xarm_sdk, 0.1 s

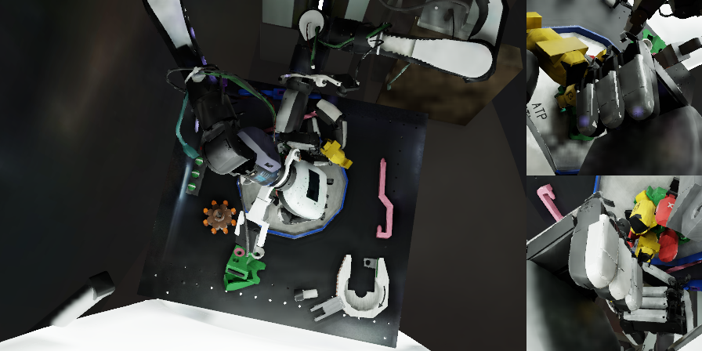R 494 -7 140, -21 -33 -92, -6 -93 35, 91, tips 13 132 73, 16 14 81, 16 74 8, 35 72 0, 52 73 -14. L 388 81 113, 32 68 -67, 86 -50 -10, 26, tips 33 -94 68, 30 -41 70, 21 -72 11, 36 -69 -3, 50 -67 -14. Camera 735 22 1182, -25 -5 -97, -22 98 0
right.set_servo_cartesian([494.2, -6.5, 140.0, 159.1, 10.0, -7.4])
right.set_gripper_position(813)
right.move_thumb(12.5, 131.8, 72.9)
right.move_index(15.9, 13.6, 81.2)
right.move_middle(15.9, 74.3, 8.5)
right.move_ring(35.2, 72.4, -0.4)
right.move_little(51.5, 73.1, -14.1)
left.set_servo_cartesian([387.8, 81.0, 112.7, -171.2, -47.7, 53.1])
left.set_gripper_position(233)
left.move_thumb(32.9, -94.1, 67.8)
left.move_index(30.2, -40.5, 69.7)
left.move_middle(20.5, -71.8, 11.4)
left.move_ring(35.6, -69.5, -3.0)
left.move_little(50.0, -67.5, -14.5)

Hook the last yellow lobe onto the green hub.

right.set_servo_cartesian([495.7, -5.4, 141.6, 159.6, 9.8, -7.5])
right.set_gripper_position(850)
right.move_thumb(12.7, 130.9, 73.1)
right.move_index(16.0, 14.0, 81.2)
left.set_servo_cartesian([379.1, 32.4, 109.5, -175.6, -43.0, 52.2])
left.set_gripper_position(0)
left.move_thumb(32.9, -94.3, 67.9)
